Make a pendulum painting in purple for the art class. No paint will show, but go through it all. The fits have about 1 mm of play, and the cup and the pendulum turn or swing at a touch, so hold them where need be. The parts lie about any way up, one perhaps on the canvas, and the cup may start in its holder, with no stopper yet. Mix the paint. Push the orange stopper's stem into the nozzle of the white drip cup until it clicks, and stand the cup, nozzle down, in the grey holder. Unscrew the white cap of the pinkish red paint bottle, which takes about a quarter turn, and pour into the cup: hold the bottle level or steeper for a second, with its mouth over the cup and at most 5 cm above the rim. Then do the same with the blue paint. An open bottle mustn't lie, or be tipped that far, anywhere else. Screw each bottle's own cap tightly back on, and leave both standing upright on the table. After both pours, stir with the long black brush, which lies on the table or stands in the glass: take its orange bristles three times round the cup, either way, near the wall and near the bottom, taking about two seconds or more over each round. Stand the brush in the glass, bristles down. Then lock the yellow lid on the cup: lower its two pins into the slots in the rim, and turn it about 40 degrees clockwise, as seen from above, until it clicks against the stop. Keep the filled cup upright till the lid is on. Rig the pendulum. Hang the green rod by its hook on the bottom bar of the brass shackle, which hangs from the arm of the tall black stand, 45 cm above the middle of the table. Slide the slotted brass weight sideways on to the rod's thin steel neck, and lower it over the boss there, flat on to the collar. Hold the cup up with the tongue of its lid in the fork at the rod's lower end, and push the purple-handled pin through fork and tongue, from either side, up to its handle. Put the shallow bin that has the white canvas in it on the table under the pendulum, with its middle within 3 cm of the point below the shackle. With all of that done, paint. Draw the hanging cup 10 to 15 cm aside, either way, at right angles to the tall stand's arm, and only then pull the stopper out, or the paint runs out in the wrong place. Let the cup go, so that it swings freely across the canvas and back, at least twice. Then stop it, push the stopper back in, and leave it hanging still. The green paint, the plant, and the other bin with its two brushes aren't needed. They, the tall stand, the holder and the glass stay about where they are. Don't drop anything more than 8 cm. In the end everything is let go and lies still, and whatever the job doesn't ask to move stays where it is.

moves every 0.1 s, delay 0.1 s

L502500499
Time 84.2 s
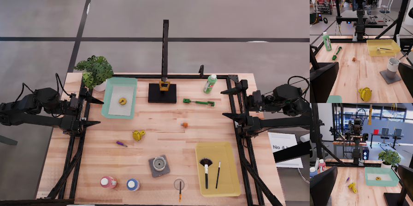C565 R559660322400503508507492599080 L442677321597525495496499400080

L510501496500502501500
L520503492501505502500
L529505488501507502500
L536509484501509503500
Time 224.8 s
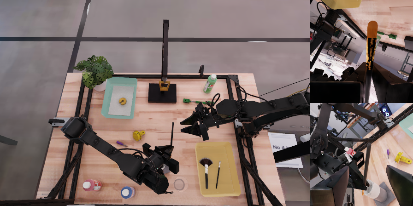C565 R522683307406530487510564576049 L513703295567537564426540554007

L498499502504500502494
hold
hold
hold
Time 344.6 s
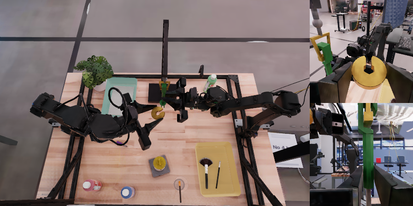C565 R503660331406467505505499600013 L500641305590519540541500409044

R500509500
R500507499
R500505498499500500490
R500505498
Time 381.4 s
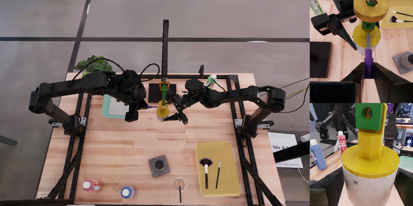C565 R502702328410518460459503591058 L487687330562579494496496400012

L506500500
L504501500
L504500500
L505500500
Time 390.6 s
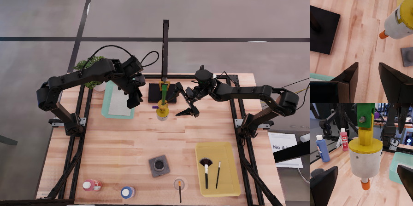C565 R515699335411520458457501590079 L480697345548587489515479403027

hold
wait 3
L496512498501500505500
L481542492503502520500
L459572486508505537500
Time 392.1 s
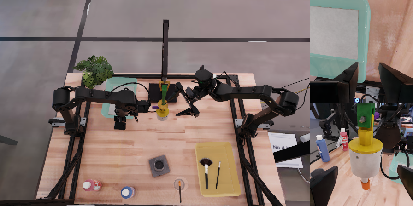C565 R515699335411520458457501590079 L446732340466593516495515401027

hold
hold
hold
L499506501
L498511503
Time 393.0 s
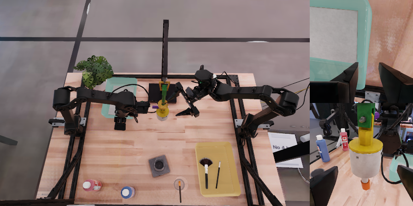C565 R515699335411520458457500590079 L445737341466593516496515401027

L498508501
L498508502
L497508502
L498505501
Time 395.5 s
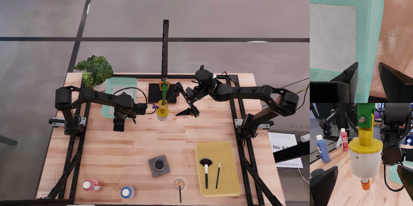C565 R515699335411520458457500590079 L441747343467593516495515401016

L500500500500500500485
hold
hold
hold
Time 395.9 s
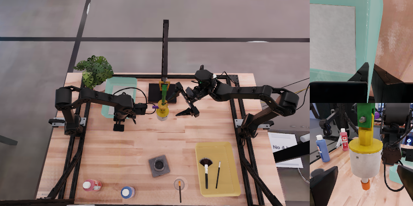C565 R515699335411520458457500590079 L441747343467593516495515401002

L500494501
L500488500
L500484500
L500484500
L500484500
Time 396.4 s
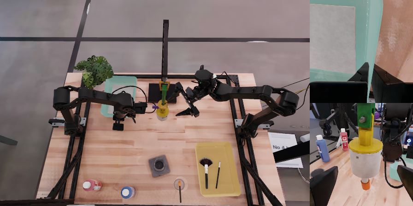C565 R515699335411520458457500590079 L441742343466593516495515401002

L500484500
L501488501
L500495501
hold
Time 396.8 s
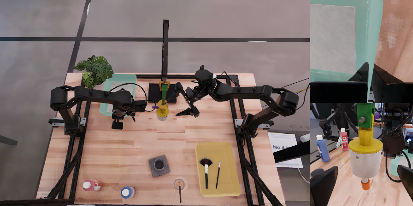C565 R515699335411520458457500590079 L441738343466593516495515401002

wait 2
L505499496500506500499
L510499493500513500499
L510499494500512499499
L509500494500511500499
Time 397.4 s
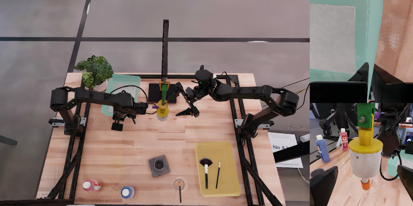C565 R515699335411520458457500590079 L444737341469593519482514403002

L511499493501513500499
L509499494501511500499
L509500494500511499499
L511500493500513500499
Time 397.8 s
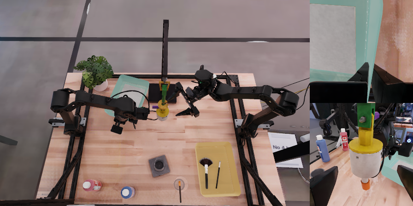C565 R515699335411520458457500590079 L447737339472593524469515406002

L510500494500511500499
L510499494500511499499
L511499493500513500499
L510499494500512500499
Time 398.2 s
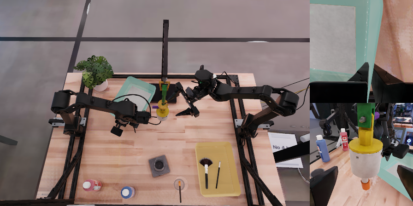C565 R515699335411520458457500590079 L451737335477593528450514415002

L510500494500512500499
L511500493501513499499
L509500494501511500499
L510499494500511500499
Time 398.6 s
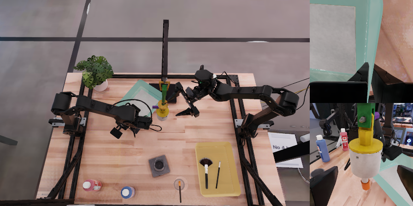C565 R515699335411520458457500590079 L454738333482593532438514423002

L511499493500513500499
L510499494500511500499
L510500494500511500499
L511499493500513499499
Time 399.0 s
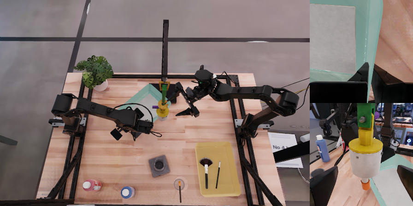C565 R515699335411520458457501590079 L458737331486593534427513433002

L509500494500512499499
L510499494500511500499
L511500494500512500499
L514499493500514500499
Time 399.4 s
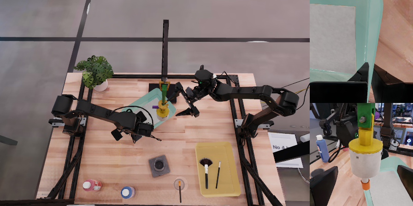C565 R515699335411520458457501590079 L462738328493593535415513449002

L514499494500514500499
L515499496501513500499
L515499497501512499499
L514499498500510499499
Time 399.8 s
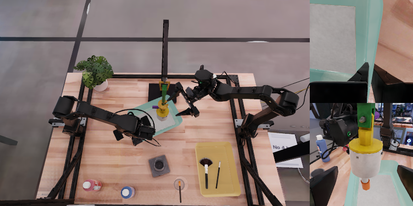C565 R515699335411520458457501590079 L467738327499593536408513464002

L512499499500509500499
L511500499500508500499
L510501499500507499499
L508503499500506499499
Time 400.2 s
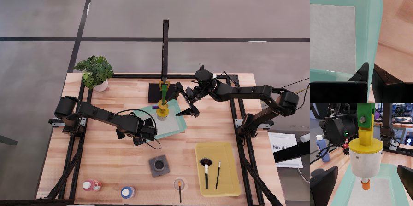C565 R515699335411520458457501590079 L471738326503593535404513474002

L507506500500504500499
L505509500500503500499
L503511500
L501513499
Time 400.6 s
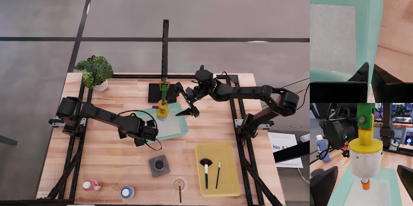C565 R515699335411520458457501590079 L473742326505593535403513479002

L501514500
L501514500
L501511500
L501505500500500500527
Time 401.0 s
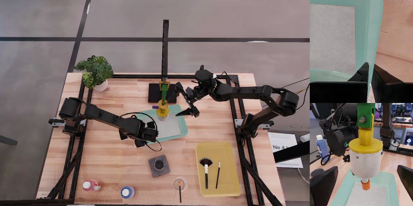C565 R515699335411520458457501590079 L473747326505593535403513479002

L500501500500500500527
L500501500500500500520
hold
hold
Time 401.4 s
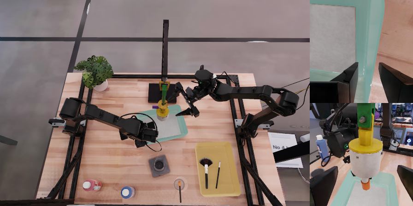C565 R515699335411520458457501590079 L473747326505593536403514479027

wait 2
L500494497
L499489495
L500486494
L499486495
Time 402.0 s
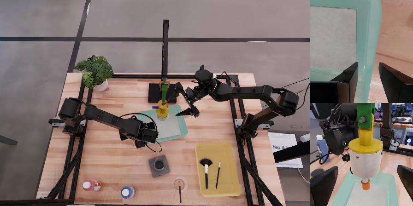C565 R515699335411520458457501590079 L473744325505593536403513479027

L500491497
L500491497
L499488496
L499485494
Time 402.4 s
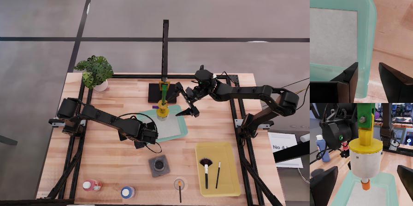C565 R515699335411520458457501590079 L473740323506593536403514479027

L498486494
L499492497
L500497499
hold
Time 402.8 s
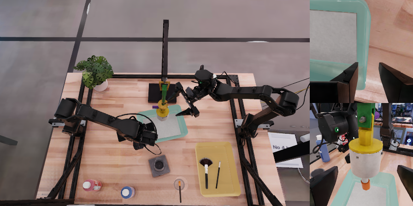C565 R515699335411520458457501590079 L473736322505593536403513479027

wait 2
R501500497500506501500
R501500496500511501500
R501501496499512501500
R501501497499511501500
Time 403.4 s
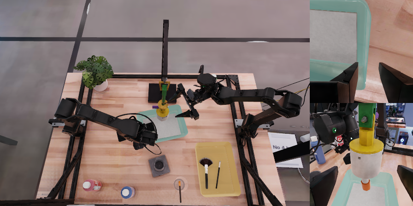C565 R515700333407520468468500595079 L473736322505593536403513479027

R501501497499510501500
R501501497499510501500
R501501498499508501500
R501502497499508501500
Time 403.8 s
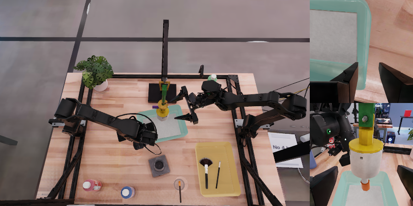C565 R515700332404518481480500598079 L473736322505593536403513479027

R501501497499509501500
R502501497499510501500
R502501498499509501500
R501501497499508500500
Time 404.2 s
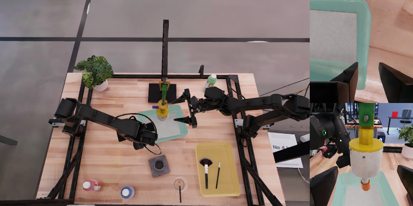C565 R516700331402517493492500600079 L473736322505593536403513479027

R501501497499509500500
R502501497499510501500
R502502498499509501500
R501501499499505501500
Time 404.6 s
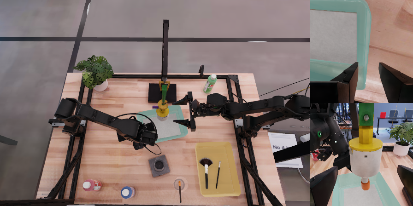C565 R516700330401516505505500600079 L473736322505593536403513479027

hold
hold
hold
hold
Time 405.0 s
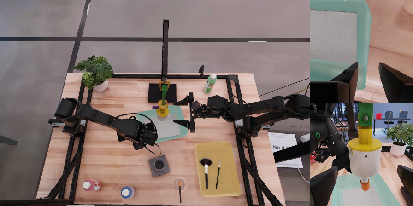C565 R516700330401515506506500600079 L473736322505593536403513479027

R494502499
R488504500
R490501499
R492500500
R492499500
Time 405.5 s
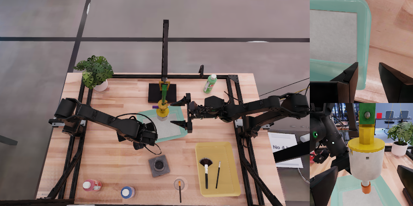C565 R513701330401515506506500600079 L473736322505593536403513479027

R491500500
R492500501
R492501501
R491500501
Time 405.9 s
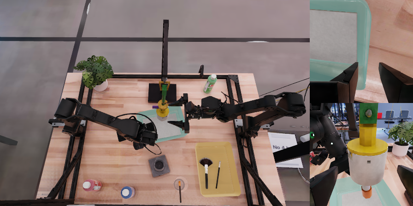C565 R509702330401515506506500600079 L473736322505593536403513479027

R489501500
R486501500
R485501500
R485501501
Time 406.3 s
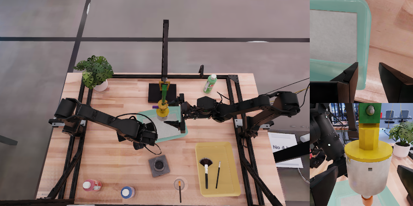C565 R504703330401515506506500600079 L473736322505593536403513479027

R489501501
R495499501501500500466
R499499500501500500466
R500499500500500500477
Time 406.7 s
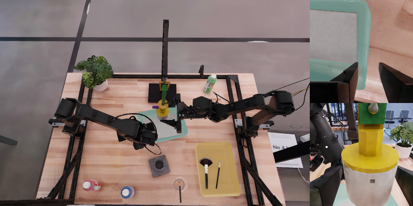C565 R502703330401516506506500600058 L473736322505593536403513479027

R500500500500500500488
R499499500500500500488
R499499500500500500488
R506499500500500498490
R512500499500500496490
